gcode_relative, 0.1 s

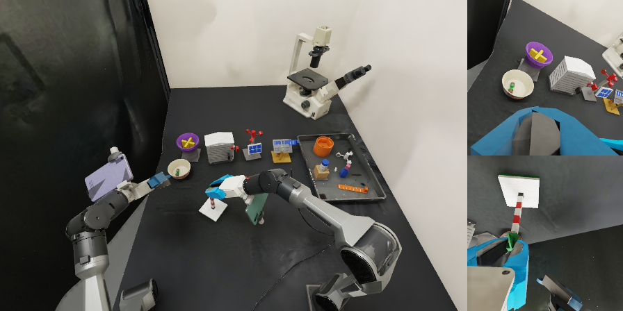R 330 90 153, 35 61 -71, -86 51 2, 15. L 331 259 268, 87 -16 -47, 9 -88 46, 40. Camera -112 -6 858, 66 1 -75, 1 -100 -1

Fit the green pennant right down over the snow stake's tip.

T1 G91 G1 X-0.1 Y-0.1 Z-1.5 A0.0 B0.0 C0.0 S0.0
T2 G91 G1 X0.0 Y0.0 Z0.0 A0.0 B0.0 C0.0 S40.6
